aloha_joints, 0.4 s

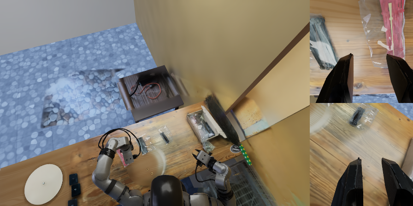R joints 1 -48 -36 -50 19 57 66, 234 -178 124, 59 56 -58, 78 -57 25, 23. L joints -121 77 -122 10 -1 -53 -60, 263 210 75, 0 0 -100, -31 95 0, 40. Camera 56 47 1041, 48 0 -88, -1 -100 0
[-2.114, 1.337, -2.138, 0.173, -0.018, -0.928, -1.039, 0.50, 0.014, -0.832, -0.629, -0.870, 0.339, 0.990, 1.155, 0.28]

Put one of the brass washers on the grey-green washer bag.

[-2.084, 1.436, -2.084, 0.150, 0.047, -1.022, -1.055, 0.50, -0.972, -1.001, 0.444, -0.988, 0.436, 1.534, 0.937, 0.27]
